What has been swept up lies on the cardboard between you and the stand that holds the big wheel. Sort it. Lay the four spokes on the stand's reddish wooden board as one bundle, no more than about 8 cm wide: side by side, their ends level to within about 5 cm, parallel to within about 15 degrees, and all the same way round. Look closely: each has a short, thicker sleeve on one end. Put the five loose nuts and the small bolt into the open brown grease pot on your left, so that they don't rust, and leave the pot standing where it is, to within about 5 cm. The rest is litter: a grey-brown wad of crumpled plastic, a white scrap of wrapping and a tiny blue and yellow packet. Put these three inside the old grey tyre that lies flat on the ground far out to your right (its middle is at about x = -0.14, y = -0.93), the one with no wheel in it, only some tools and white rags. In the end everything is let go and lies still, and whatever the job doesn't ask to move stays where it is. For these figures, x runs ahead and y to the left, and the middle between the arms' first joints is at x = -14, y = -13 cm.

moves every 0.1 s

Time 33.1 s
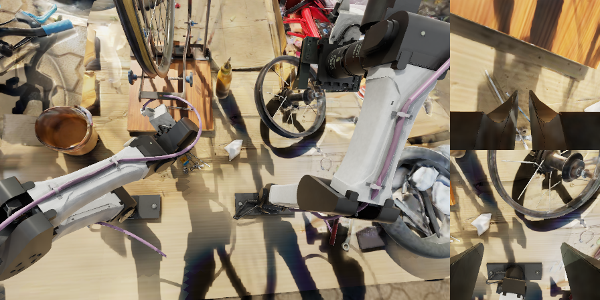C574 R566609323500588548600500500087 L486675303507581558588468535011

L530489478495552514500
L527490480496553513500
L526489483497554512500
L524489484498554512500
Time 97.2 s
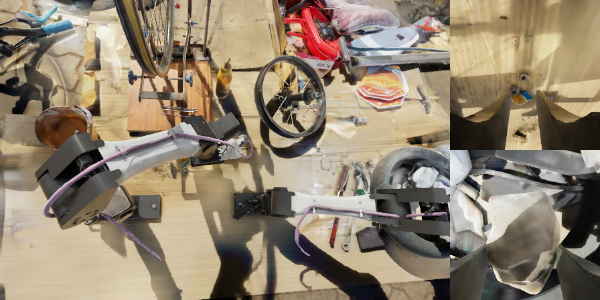C574 R695663243543590509530495405070 L499676289514599502514500401028

R501556501505503507490
R498544501504502506490
R498532500504502505516
R496526500504502505516
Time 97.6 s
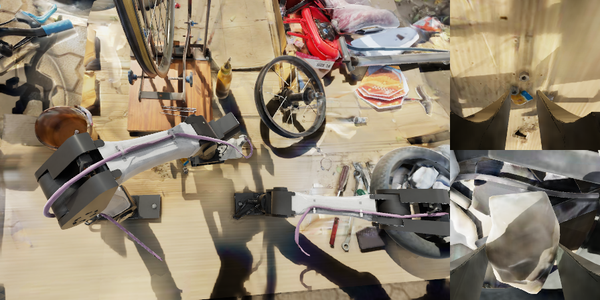C574 R695672243542590510530496405078 L499676289514599502514500401028

R497521500504502505512
R497521500504502505500
R497520500503502504500
R497520500503502504500
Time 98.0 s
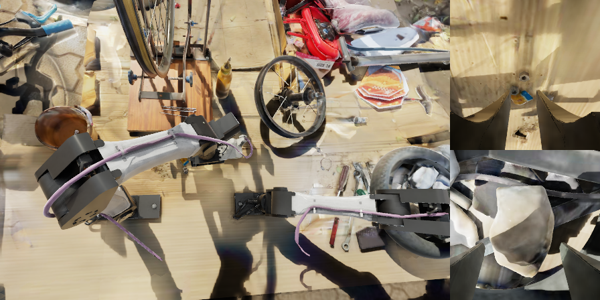C574 R695672244541590510530497405085 L499676289514599502514500401028

R496508499503502503500
R495494499503501501500
R497462499502501495500
R501433499501500490500
